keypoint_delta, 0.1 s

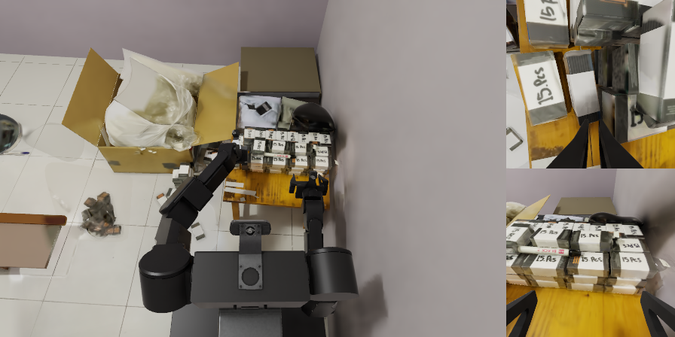R 234 1075 587, 0 34 94, 100 0 0, 99. L -24 1159 722, 32 89 33, 95 -30 -10, 10. Camera 1247, 2 86 50, 100 -2 0

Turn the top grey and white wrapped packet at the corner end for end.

L490504525499498505508497503
